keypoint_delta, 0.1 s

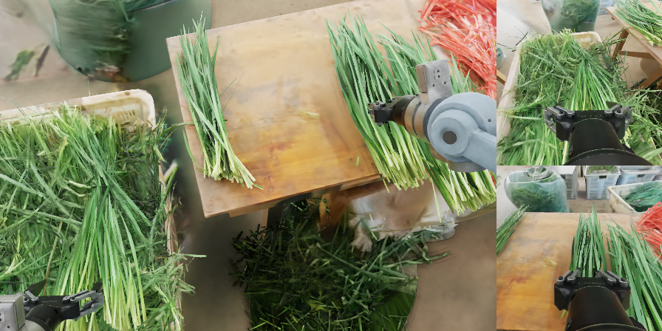R 252 758 487, -17 77 61, 97 0 26, 23. L -324 840 155, -1 79 62, 100 0 2, 103. Camera 820, 0 91 42, 100 0 0

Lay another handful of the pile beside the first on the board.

R480458503521499507478499495 L500500500504500500495500500
